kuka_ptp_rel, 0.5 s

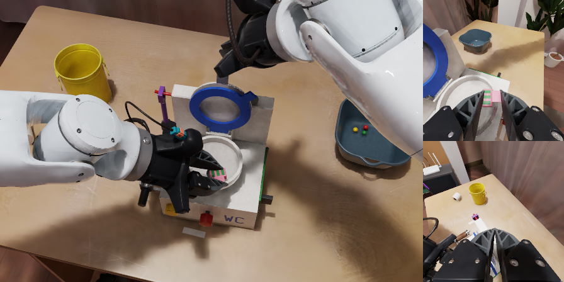R joints -7 -56 15 -86 72 59 15, 539 26 299, 34 57 -75, 86 -51 0, 0. L joints 1 -36 25 -113 -76 20 -4, 408 12 151, 30 -67 -68, -91 -41 1, 27. Camera 93 -59 809, 49 12 -86, 24 -97 0

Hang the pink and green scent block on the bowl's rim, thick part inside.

L: PTP_REL {A1 1.19, A2 -0.68, A3 0.54, A4 0.99, A5 0.84, A6 -1.25, A7 0.25}
L: GRIP(16.3)
